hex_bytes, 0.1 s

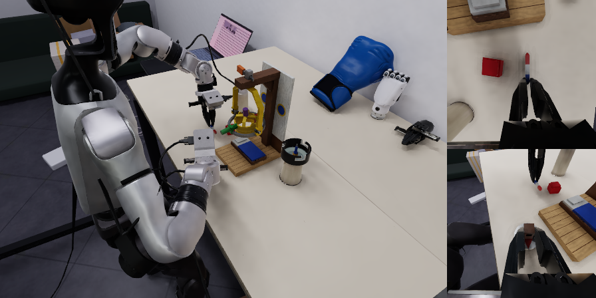R -54 535 583, -10 51 85, 99 -1 12, 16. L -45 545 766, 12 94 -32, -92 -2 -40, 6. Camera 585, 0 65 76, 100 1 0

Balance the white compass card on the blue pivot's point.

7FD7FF803800800800FFF800800800800800800FFF
